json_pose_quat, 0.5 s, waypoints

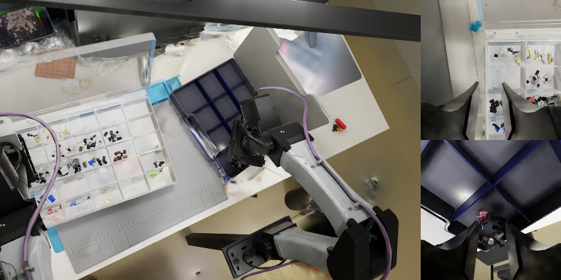R 236 -239 61, 16 -11 -98, -52 -85 0, 34. L 411 238 109, 74 -5 -67, -8 -100 -1, 28. Camera 209 135 936, 10 -35 -93, -39 -88 28
{"right": {"position": [0.236, -0.239, 0.061], "rotation": [0.029, 0.958, -0.271, 0.094], "gripper": 0.034}, "left": {"position": [0.411, 0.238, 0.109], "rotation": [0.011, 0.912, -0.036, 0.409], "gripper": 0.028}}

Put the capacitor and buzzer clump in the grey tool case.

{"right": {"position": [0.242, -0.242, 0.050], "rotation": [0.028, 0.955, -0.279, 0.096], "gripper": 0.000}}
